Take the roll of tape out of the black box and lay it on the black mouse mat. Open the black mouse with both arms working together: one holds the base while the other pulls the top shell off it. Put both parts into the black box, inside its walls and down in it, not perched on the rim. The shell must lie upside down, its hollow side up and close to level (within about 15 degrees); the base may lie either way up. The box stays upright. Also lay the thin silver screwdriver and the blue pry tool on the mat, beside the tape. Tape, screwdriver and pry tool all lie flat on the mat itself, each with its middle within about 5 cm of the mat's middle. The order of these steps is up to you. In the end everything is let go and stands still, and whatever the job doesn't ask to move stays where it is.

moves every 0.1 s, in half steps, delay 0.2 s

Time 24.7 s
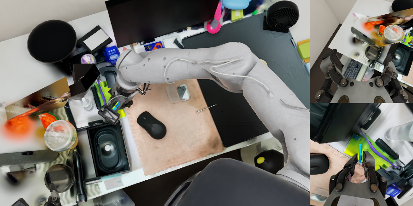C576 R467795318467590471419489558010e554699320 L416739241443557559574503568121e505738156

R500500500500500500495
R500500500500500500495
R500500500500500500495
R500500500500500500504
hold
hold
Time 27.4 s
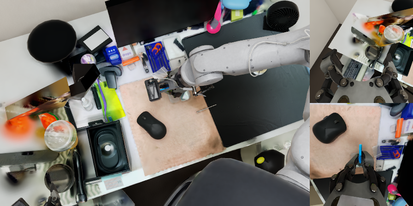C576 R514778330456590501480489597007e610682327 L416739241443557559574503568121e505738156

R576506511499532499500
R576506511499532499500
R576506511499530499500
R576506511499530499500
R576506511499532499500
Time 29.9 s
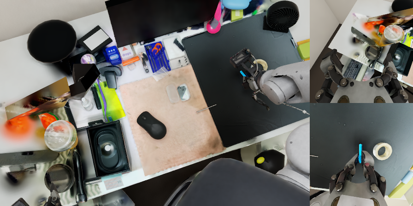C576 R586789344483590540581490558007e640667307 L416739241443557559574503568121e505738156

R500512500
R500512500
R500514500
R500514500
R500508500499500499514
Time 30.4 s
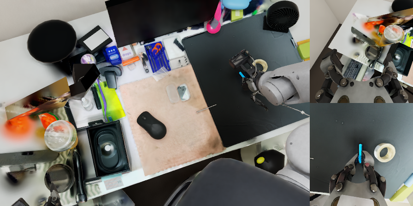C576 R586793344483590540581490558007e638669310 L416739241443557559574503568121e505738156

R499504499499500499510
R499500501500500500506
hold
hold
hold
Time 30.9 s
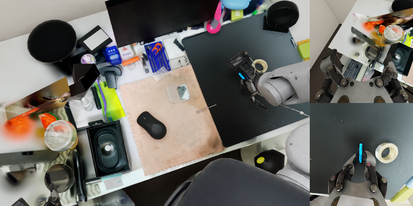C576 R586794344483590540581490558017e639668309 L416739241443557559574503568121e505738156

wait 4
R505474488
R510448477
R505442470500498500500
R500448467500494497500
R486468468497480495500
R476484473495468493500
R468494476495462493500
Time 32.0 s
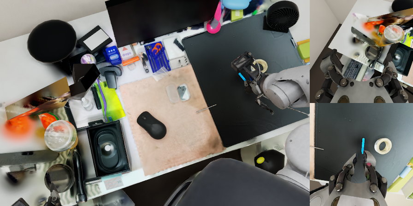C576 R586783338482590539578489562017e643662303 L416739241443557559574503568121e505738156

R463498475493462493500
R460500472493462493500
R458500475495462493500
R457502473494462492500
R456500471493462493500
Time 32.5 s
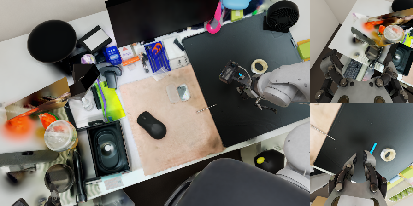C576 R576782332476594526548488587017e641662306 L416739241443557559574503568121e505738156

R455500473494462495500
R456500474495462493500
R456500474494462495500
R458500475494462495500
R467500483497472495500
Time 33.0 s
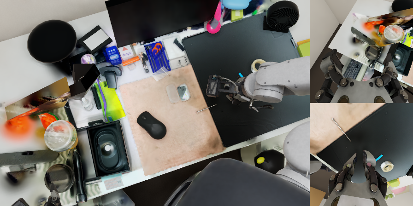C576 R566781326476596513518491598017e638665310 L416739241443557559574503568121e505738156

R471500487497478497500
R475500489497480497500
R477500490498482496500
R475500489497480497500
R475500486497480497500
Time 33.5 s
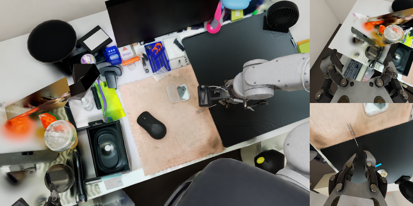C576 R559781322478598504493494600017e634670314 L416739241443557559574503568121e505738156

R477500490497482497500
R475498489497480497500
R486500495500488497500
R485500492499490499500
R487500491499488499500
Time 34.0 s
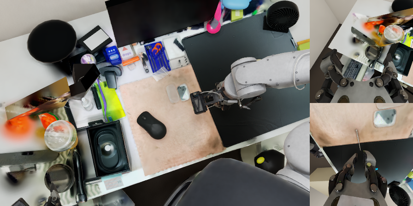C576 R554781319481598498478497597017e631673317 L416739241443557559574503568121e505738156

R484500494499488499500
R485500492499488499500
R484500494499490499500
R485500492499490499500
R488500495499492499500
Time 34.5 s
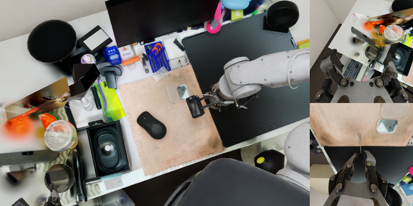C576 R551781317483598495468499595017e628676319 L416739241443557559574503568121e505738156

R494500497
hold
hold
hold
R496524496
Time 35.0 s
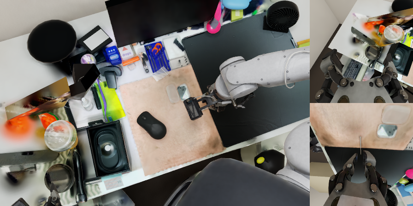C576 R550781317484598494464500593017e627677320 L416739241443557559574503568121e505738156

R491542495
R497542492
R498534493
R498532493
R500528492500498500500
R501524493
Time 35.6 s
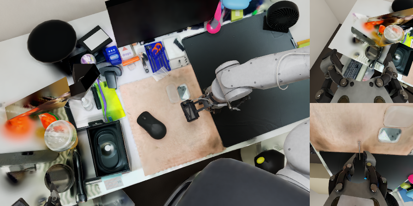C576 R548789316483598494464500593017e623681322 L416739241443557559574503568121e505738156

R501520496
R501516496
R501514496
R501516496
R501518496
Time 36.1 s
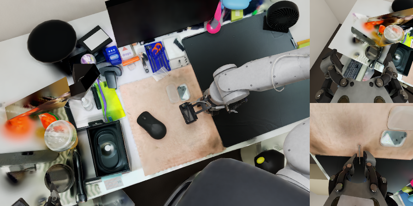C576 R547793316483598494463499593017e621684323 L416739241443557559574503568121e505738156

R504514496
R504508496499500499494
R503504497500500497494
R503502497500500497491
R501500499500500500493
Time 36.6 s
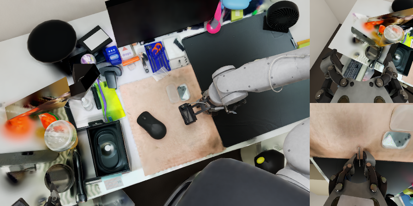C576 R547796316484598494463500593012e620685323 L416739241443557559574503568121e505738156

R501500499500500500495
R503502500500500500495
R501502499500500500495
hold
R503500500500500500504
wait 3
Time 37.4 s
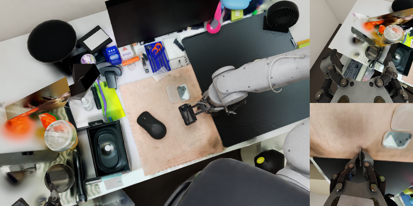C576 R547796315484598494463500593004e620685323 L416739241443557559574503568121e505738156

hold
R503474500
R504448501
R508440515501504501500
R514444523501510501500
R524464530501524501500
R527478535501534501500
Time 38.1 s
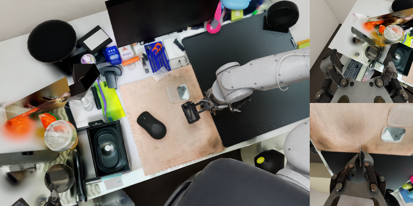C576 R550786316484599493466501594004e625679321 L416739241443557559574503568121e505738156

R535490536503536500500
R539494538503536500500
R543498536500536500500
R544498537500538500500
R544498537501538499500
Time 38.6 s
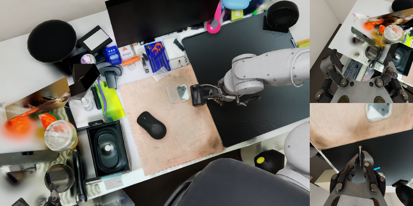C576 R557783323482598499494500600004e631673317 L416739241443557559574503568121e505738156

R544500537501538499500
R544500537500538500500
R544500537500536500500
R543498539501536499500
R542498540501538499500
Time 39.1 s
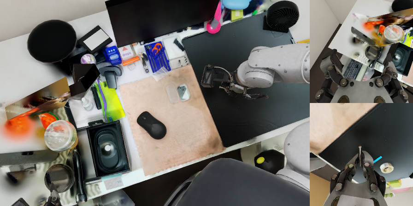C576 R569783333483598505531501595004e636668312 L416739241443557559574503568121e505738156

R542498540501538499500
R542498540501536499500
R540496539501536501500e503482494
R540496539501538501500e503482494
R543502536501538499500
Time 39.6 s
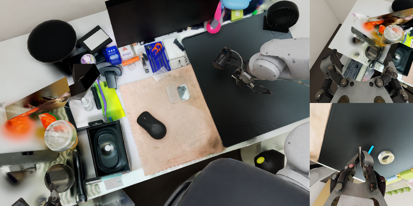C576 R578783341486598510558501581004e638666310 L416739241443557559574503568121e505738156

R537504533501536499500
R531516528501526499500
R524526527500518500500
R514520515500510500500
R502520507
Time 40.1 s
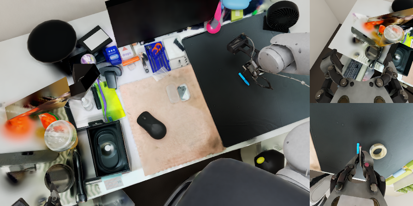C576 R588786349490599514581500559004e638665310 L416739241443557559574503568121e505738156

R497524500
R500526500
R500522500
R499516499
R499514499
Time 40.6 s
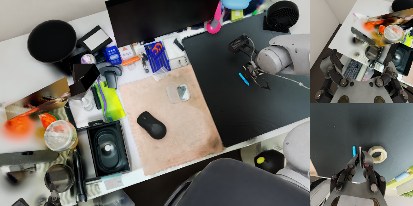C576 R589791350490598515581499558004e636667312 L416739241443557559574503568121e505738156

R499510501
R499510501
R497512500
R499512499
R499508499500500500514
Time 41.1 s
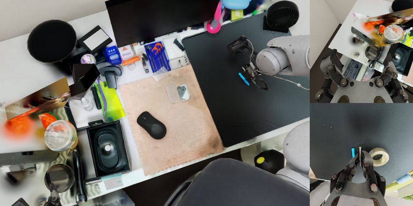C576 R589794350490598515581499558004e635669313 L416739241443557559574503568121e505738156

R499502501500500500510
R499500501500500500506
hold
hold
hold
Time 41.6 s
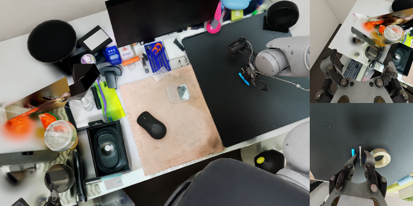C576 R589795350490598514581499558014e635669313 L416739241443557559574503568121e505738156

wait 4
R503472497
R505444491
R495432490500500503500
R486436485499500504500
R465456479495498509500
R447476472491496513500
R437488468491494513500
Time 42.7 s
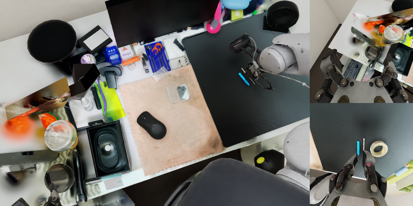C576 R586782346488599511581503559014e639663309 L416739241443557559574503568121e505738156

R435492468491494513500
R433494467489492515500
R433494467491492513500
R434494465491494513500
R434494465491494513500
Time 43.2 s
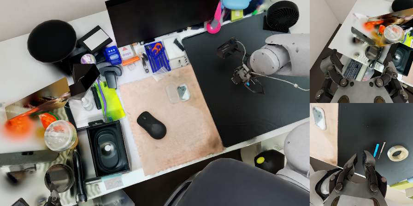C576 R572780338477597503577517562014e638665310 L416739241443557559574503568121e505738156

R435494468491494513500
R433494467491494513500
R433494467492494512500
R432494465492494512500
R432494465492494512500
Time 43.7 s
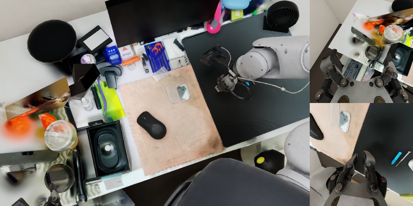C576 R556779330467594493572530563014e635669313 L416739241443557559574503568121e505738156

R434496465493496510500
R434496465496496504505
R434496465499494499505
R433496464502492491515
R433496464506490487513
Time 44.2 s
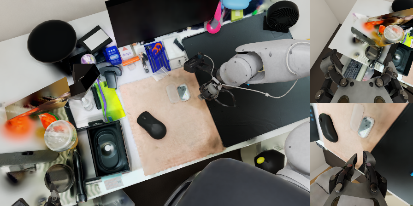C576 R541779322462592488568537564017e628676319 L416739241443557559574503568121e505738156

R427494461508490485519
R427494461508490485513
R426492460506490487518e420558523
R429494463506492487512e415556517
R443500462504494490517
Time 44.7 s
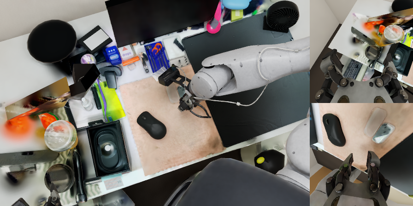C576 R526778314477597492568522570043e613686326 L416739241443557559574503568121e505738156

R456500471502494491511
R465500482502494491507
R467498483504496493500
R465498482504496493510
R466500481503496494510
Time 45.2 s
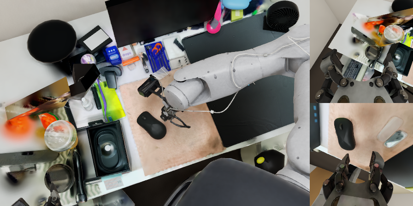C576 R514778308488599495567512573062e596694329 L416739241443557559574503568121e505738156

R467500483504496493506
R469500483504496493500
R468498488507496493510
R473496500510496492510e423428508
R476494506510496495506
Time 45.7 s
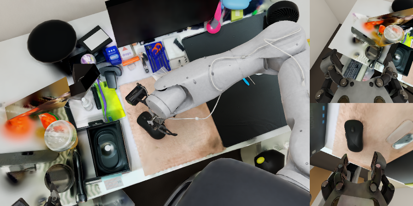C576 R506779301495600495566507575075e580690330 L416739241443557559574503568121e505738156

R486498501
R491498498
R491500498501498499500
R488500495503498497500
R488500495501498496500
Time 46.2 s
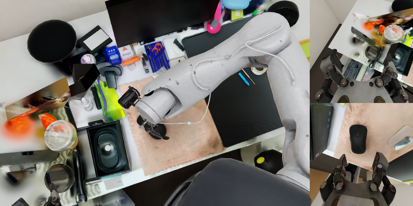C576 R502778301497600499565502576080e569681331 L416739241443557559574503568121e505738156

R487500496
R491500498
Re486486498
Re489486498
R500500506
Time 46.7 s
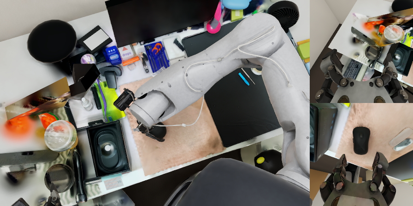C576 R500778300499600499564501577080e564680330 L416739241443557559574503568121e505738156

hold
hold
hold
hold
R501524501
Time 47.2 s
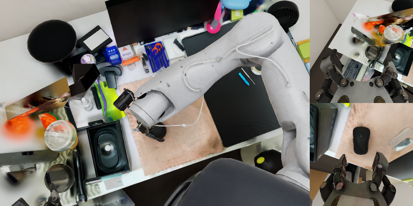C576 R500778300500600500564501577080e563678330 L416739241443557559574503568121e505738156

R500542500501502499500
R505544497
R505536494
R503530497e484500494
R503528497e481494494
R500520503
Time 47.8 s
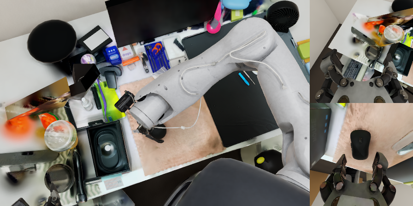C576 R500787300500600499565501576080e561682329 L416739241443557559574503568121e505738156

R500516500
R501514496
R503514497e486492495
R501514499e481488494
R499512504
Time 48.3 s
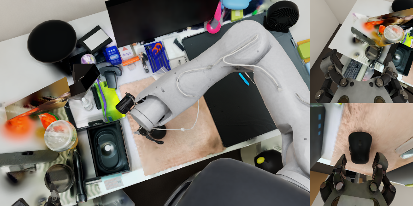C576 R500791300500600500565500576080e559683328 L416739241443557559574503568121e505738156

R499508501
R501504499500500500460
R503502497500500500460e491492498
R501502499500500500460e491492498
R501502499500498500460
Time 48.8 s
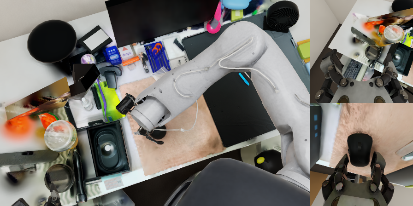C576 R500793300500600500565500576064e557681327 L416739241443557559574503568121e505738156

R501502499500500500460
R501500499500500500460
hold
hold
hold
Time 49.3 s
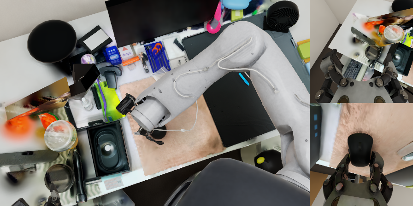C576 R500793300500600500565500576060e556680327 L416739241443557559574503568121e505738157

hold
R500474500 L523502513505506486500
R499448499 L545504527507514471500
R492438500495502506490 L550500531510516468493
R487440499488502513490 L547498531510514468493
R492452500481502521490e552464520 L548502530510514468492
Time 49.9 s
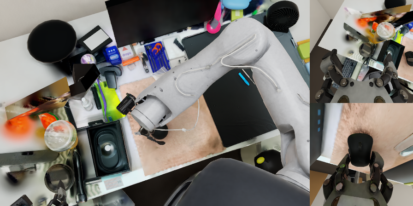C576 R501787299500600499564500576060e558677328 L423741245456562565577490562120e504738158

R492458500477504525490e565472521 L549500533511514467495e467496495
R496462504476506524490 L548502530509514465494e459494482
R496464502474504525490 L550506528505516470500
R495464503474504525490 L550504531507516468494
R493462502474506525490 L553502534509516465495e471494496
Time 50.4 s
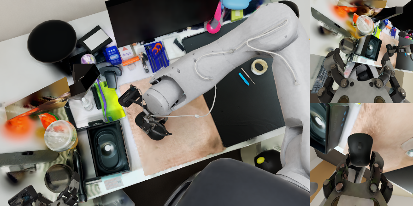C576 R499777297481596479563528573060e572671332 L437741253485565575577461549108e498738160

R493462502476506527490 L551502533511516467493e468492485
R493462499473504527490 L551508527507516468495
R496466499474504525490 L551506530507516468494
R495466503474506525490e556524494 L553502534508516467500e479496503
R496466502473506524490e549526493 L554502532509516465494e474494493
